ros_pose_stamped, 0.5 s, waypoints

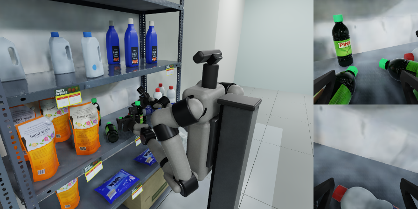R 615 -145 141, 98 3 -19, 10 -94 34, 89. L 510 58 105, 97 -22 7, -22 -97 -8, 89. Base. Camera -267 679 552, 61 -72 -34, -76 -65 0
right_pose: {position: {x: 0.6147, y: -0.1451, z: 0.1408}, orientation: {x: 0.758, y: 0.146, z: 0.627, w: 0.100}}
right_gripper: {position: 0.0887}
left_pose: {position: {x: 0.5101, y: 0.0576, z: 0.1055}, orientation: {x: 0.675, y: -0.106, z: 0.728, w: 0.052}}
left_gripper: {position: 0.0888}
base: {forward: 0.0000, left: 0.0000, turn_left: 0.000}

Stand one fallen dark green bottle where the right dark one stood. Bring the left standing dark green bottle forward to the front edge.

right_pose: {position: {x: 0.6657, y: -0.0954, z: 0.1116}, orientation: {x: 0.867, y: 0.260, z: 0.424, w: 0.009}}
right_gripper: {position: 0.0900}
left_pose: {position: {x: 0.5888, y: 0.0898, z: 0.1135}, orientation: {x: 0.706, y: -0.094, z: 0.701, w: 0.043}}
left_gripper: {position: 0.0897}
